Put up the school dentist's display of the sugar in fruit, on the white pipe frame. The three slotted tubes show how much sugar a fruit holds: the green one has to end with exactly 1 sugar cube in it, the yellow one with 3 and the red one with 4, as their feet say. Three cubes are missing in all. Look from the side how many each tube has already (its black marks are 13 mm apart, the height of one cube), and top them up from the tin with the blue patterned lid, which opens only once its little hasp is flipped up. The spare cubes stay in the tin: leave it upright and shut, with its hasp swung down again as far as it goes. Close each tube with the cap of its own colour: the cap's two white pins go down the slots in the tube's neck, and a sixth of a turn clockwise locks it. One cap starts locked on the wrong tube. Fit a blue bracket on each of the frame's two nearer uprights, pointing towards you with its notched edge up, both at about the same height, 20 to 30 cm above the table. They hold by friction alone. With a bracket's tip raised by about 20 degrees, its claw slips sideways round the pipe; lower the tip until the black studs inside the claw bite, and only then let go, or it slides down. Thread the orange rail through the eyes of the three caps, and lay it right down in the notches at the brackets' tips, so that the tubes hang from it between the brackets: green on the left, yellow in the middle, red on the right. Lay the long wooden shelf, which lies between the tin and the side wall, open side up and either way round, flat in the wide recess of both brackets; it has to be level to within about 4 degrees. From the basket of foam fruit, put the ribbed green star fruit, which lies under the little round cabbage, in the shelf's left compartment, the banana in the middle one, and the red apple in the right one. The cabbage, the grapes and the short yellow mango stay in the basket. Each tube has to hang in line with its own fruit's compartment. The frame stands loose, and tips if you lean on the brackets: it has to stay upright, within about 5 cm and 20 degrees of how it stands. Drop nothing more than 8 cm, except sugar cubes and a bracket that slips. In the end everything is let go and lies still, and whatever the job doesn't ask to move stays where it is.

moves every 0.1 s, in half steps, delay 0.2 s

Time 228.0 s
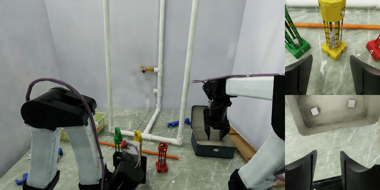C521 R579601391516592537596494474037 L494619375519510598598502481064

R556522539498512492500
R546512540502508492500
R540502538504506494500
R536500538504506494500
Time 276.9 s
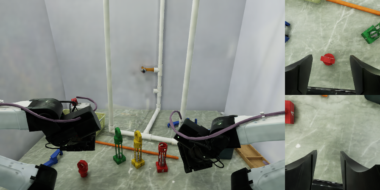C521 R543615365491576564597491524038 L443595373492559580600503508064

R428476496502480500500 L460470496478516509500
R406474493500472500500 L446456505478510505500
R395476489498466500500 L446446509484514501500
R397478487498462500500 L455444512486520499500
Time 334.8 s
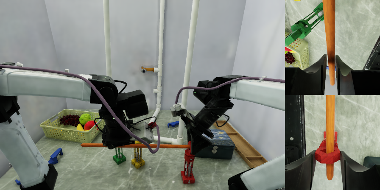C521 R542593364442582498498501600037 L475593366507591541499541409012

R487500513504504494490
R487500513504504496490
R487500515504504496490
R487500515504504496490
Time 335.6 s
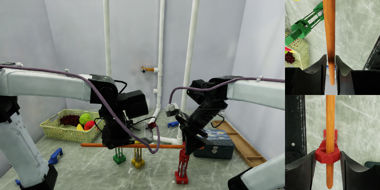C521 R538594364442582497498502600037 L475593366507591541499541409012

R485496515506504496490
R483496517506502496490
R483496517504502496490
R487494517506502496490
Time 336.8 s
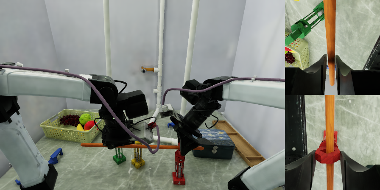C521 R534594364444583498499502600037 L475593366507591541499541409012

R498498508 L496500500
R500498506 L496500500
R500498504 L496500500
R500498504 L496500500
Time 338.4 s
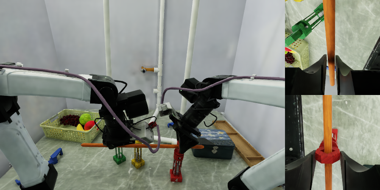C521 R533593365444583499499500600037 L475593366507591541500542409012

R500500500500502500510
hold
hold
R502500496
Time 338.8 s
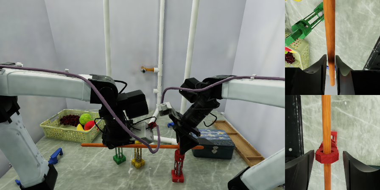C521 R533593366444583500499499600047 L475593366507591541499542409012

R502500496
hold
R508500498
R514502497
R528502497
R542502496
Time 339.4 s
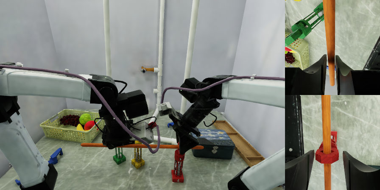C521 R533593366444583500499500600047 L475593366507591541499542409012

R550506492498496502500
R545510486496492506500
R531514480494490506500
R523520473493488514500
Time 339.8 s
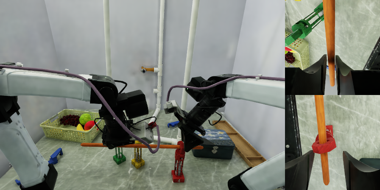C521 R539592368444583504504497600047 L475593366507591542499542409012

R517524469491486520500
R515522471491488522500
R509518472493488524500
R503516472493486524500
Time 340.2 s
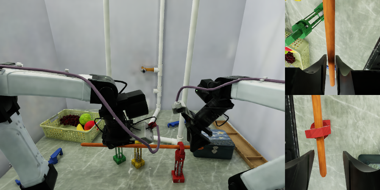C521 R545594369439579505505497600047 L475593366507591542499542409012

R505516470493488526500
R501514470493488522500
R497512470493488522500
R493510470493488520500
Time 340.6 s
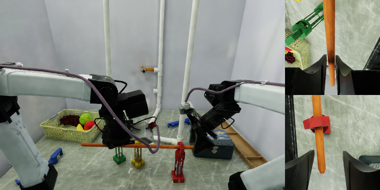C521 R547595369433574505504496600047 L475593366507591542499542409012

R493510472491490516500
R491510472489492513500
R489510473489492511500
R489510473487494511500
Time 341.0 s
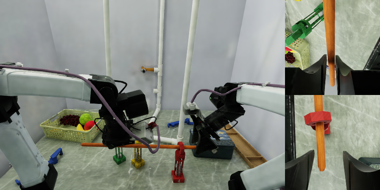C521 R548595368429571505501494600047 L475593366507591542499542409012

R491510472486496509500
R491510472486496509500
R493510476488498507500
R495506484492498504500
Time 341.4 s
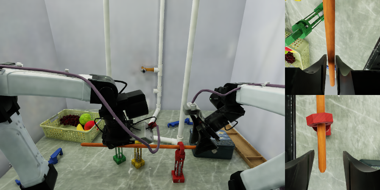C521 R547596367428569503500496600047 L475593366507591542499542409012

R498502492
hold
hold
R500500502500500500460
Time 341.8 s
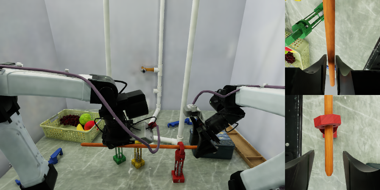C521 R546596365426568500499499600047 L475593366507591542499542409012

R500500502500500500460
R500500502500500500466
R500500502500500500488
R500500500500500500488
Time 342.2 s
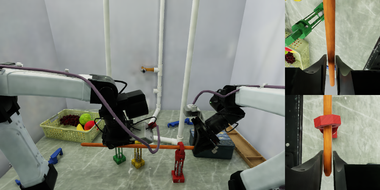C521 R546597365426567499499499600012 L475593366507591541499542409012

R500500500500500500489
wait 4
L500500500500500500540
L500500500500500500540
L500500500500500500540
L500500500500500500508
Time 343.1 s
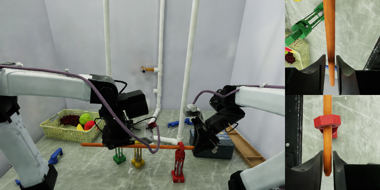C521 R546597365426567499499499600012 L475593366507591541499542409032

L500500500500500500505
hold
hold
hold
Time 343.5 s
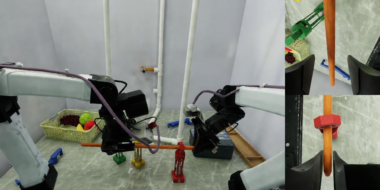C521 R546597365426567499499499600012 L475593366507591541499542409056

hold
L498500498
L494496496498498502500
L490490493
L483472483498496504500
L481454475498496504500
L486442469496496500500
L490440468494494496500
L503454484485486489500
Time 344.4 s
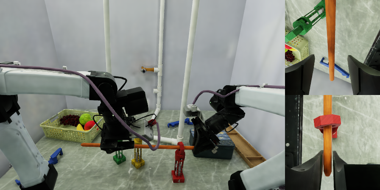C521 R546597365426567499499499600012 L475589364507591541500541409056

L516470495479478481500
L535488520475472477500
L548504540473468475500
L563512553473470475500
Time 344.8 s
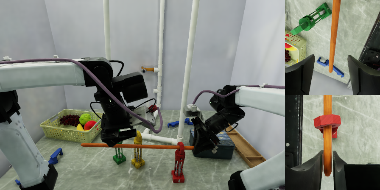C521 R546597365426567499499499600012 L478580363514592537512535407056

R500502500 L573514556475472471500
L566508543481480475500
R500506502 L564506539483482475500
R500510502500500502490 L558506533485482477500
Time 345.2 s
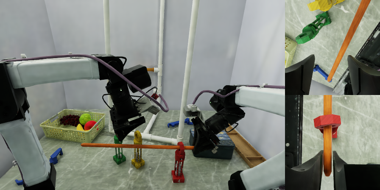C521 R546597365426567499499499600012 L485582373517594529532523408056

R500512500 L554506535485482477500
R500510500 L544506530487484481500
R500510502 L537508524487486483500
R500510504502500502490 L535508518489486483500
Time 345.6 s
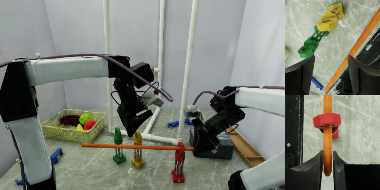C521 R546597365426567499499501600012 L491583377523594525542514410056

R500510504 L531508519489486483500
R500510504 L529508519491488484500
R502510504 L529508519491488486500
R502510504 L525508513493492488500
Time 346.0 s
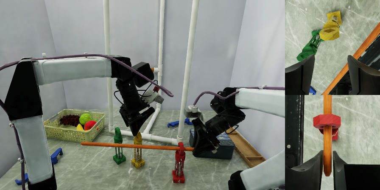C521 R546598365424565499499501600012 L493584380527594523549507413056

R504510504 L519510511494494492500
R504510504 L510512509494494492500
R506510504 L508512510496494494500
R506510504 L508512508496496496500
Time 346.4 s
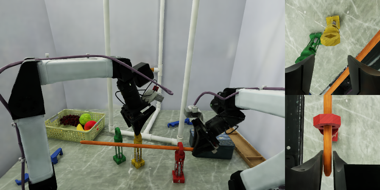C521 R545598365423564499499501600012 L494585381528593522553504415056

R508508504 L508514502
R508508502 L506514500
R508508502 L506514500
R506506502 L506514500
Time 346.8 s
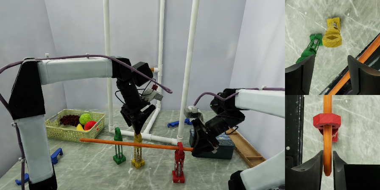C521 R545598365423564499499500600012 L495585382529593522554503416056

R506504502 L504514500
R504504502 L502514500
R504502502 L498510500
L498506500
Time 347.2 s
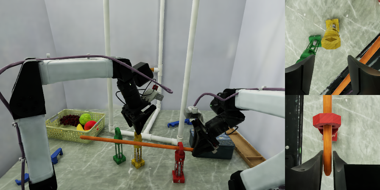C521 R546598365424565499499500600012 L496586382530593522554502416056

hold
hold
hold
hold
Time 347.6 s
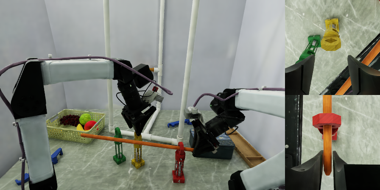C521 R546599365425566499499500600012 L495587382530593521554501416056

hold
hold
hold
hold
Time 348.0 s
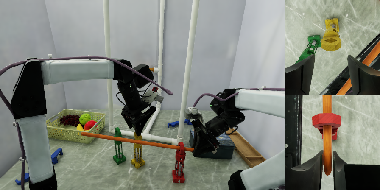C521 R546599365425566499499500600012 L495587382530593521554501416056

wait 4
R500498500502500498490 L502504502
R500496500502500496490 L504510504500496500500
R500496500502500494490 L506524506500494500500
R500494500502500492490 L510532507500490500500
R500494500502500492490 L510530509500490500500
R500494502502500494490 L513526511502492498500
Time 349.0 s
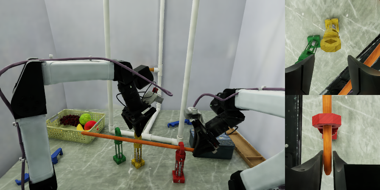C521 R546599365426567499499500600012 L495590382529594520555501417056

R500494502 L511522511504494498500
R500494502 L508522510
R500494500 L508520510
R500494500 L508514510
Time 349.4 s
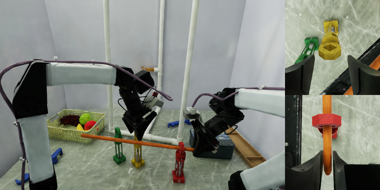C521 R547599365427568499499500600012 L496594382529594520557500418056

R498496500 L508516510
L506516510
L506514508
L504510506
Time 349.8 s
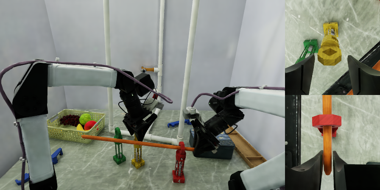C521 R547599365428570500499499600012 L497596383530593520557500418056

L504506506
L502504506
L502504506
L502504504
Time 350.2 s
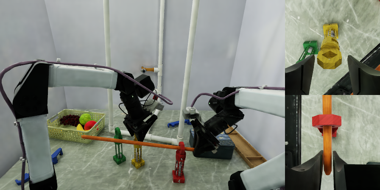C521 R547599365428570500499499600012 L497597383530593521557500418056

L502504504
hold
hold
hold
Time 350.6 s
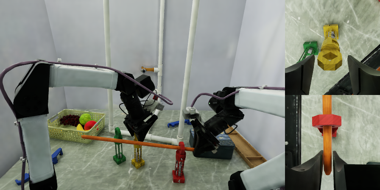C521 R547599365428570500499499600012 L497597383530593521558500419056

hold
hold
hold
L500498500500500500460
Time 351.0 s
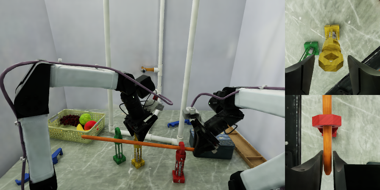C521 R547599365428570500499499600012 L497597384529593522559501419056

L500498500500500500460
L500498500500500500460
L500498500500500500463
L500498500500500500463
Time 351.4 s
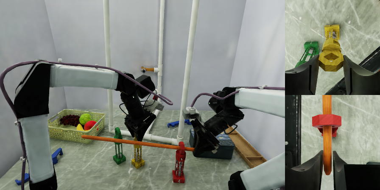C521 R547599365428570500499499600012 L497597384529593522559501419038

L500498500500500500463
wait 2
L498498498
L498500498498500502490
L494494496
L492488492496502504490
L492464494498504504490
L494442496498508502490
L489432521506516494490
L480434541511522487490
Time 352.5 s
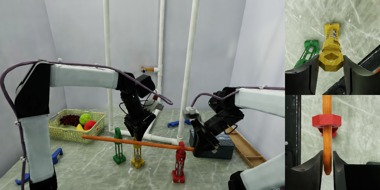C521 R547599365428570500499499600012 L497595383528594521559501419038

L463452562513526487490
L457454570513528487490
L469454562513528485490
L465452554513532487490
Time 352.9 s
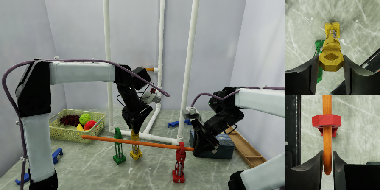C521 R547599365428570500499499600012 L491591392530593523555503416038

L458450548511534489490
L458454540510534494490
L445458523508534496490
L436464503506536498490
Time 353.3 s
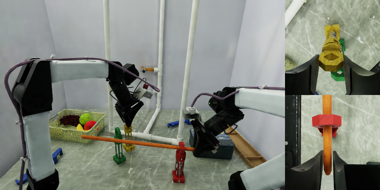C521 R547599365428570500499499600012 L485589401533592523548505413038

L435470491504534498490
L427468476504534498490
L424472460502534498490
L429482449500534498490
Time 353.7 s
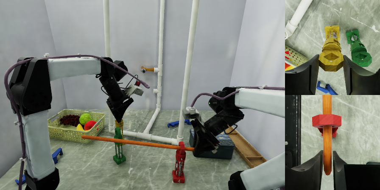C521 R547599365428570500499499600012 L474587406534592522540507408038

L431488439496534498490
L433492433496536498490
L439492433496534498490
L442492425494534496490
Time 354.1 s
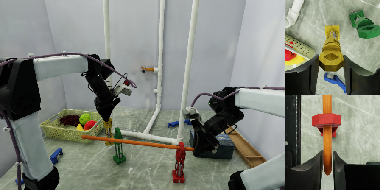C521 R547599365428570500499499600012 L460585401534592518528509404038

L446494417494534496490
L452496416492532494490
L453498408490532494490
L457498404490530494490
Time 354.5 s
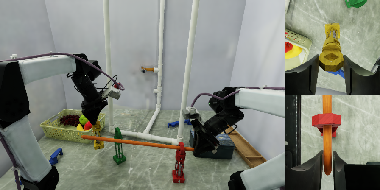C521 R547599365428570500499499600012 L450584393534593514518508402038

L463500404488528495490
L471500399488526493490
L477498401488522493490
L483500407488520493490
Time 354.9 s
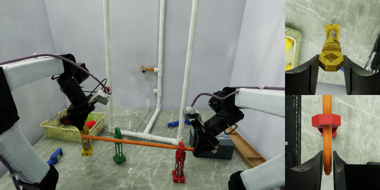C521 R547599365428570500499499600012 L442584384533594509510506401038

L492500422488516493490
L501504432488514491490
L505506438488510491490
L507508440490508491490
